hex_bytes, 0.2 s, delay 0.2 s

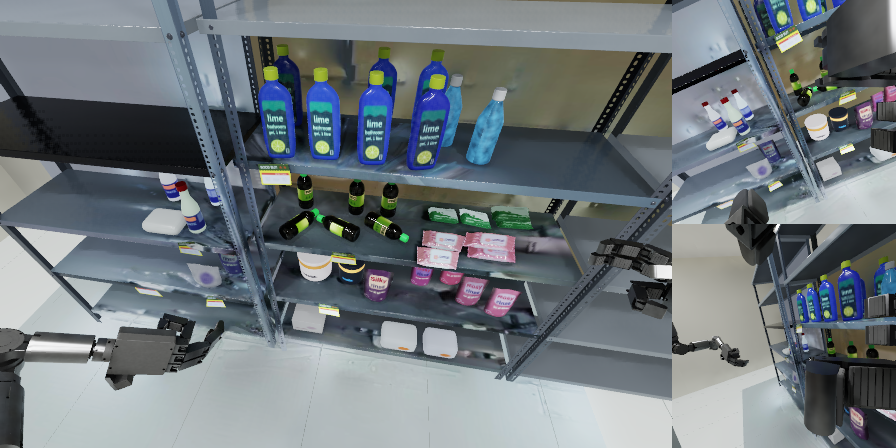R 522 444 359, -95 -14 27, -9 -72 -69, 112, tips -59 -34 151, -97 -161 147, -74 -183 144, -6 -90 64. L -391 697 391, -33 45 83, 94 11 32, 129, tips -62 47 147, -95 192 126, -74 219 119, -11 105 32. Base. Head 0 43. Camera 929, 0 68 73, 100 0 0

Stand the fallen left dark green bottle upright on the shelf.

92580F8349BFC1C6A3150800800800800800800800800800800800800800800800800800800000800800800800800800800800800800800800800800800800800
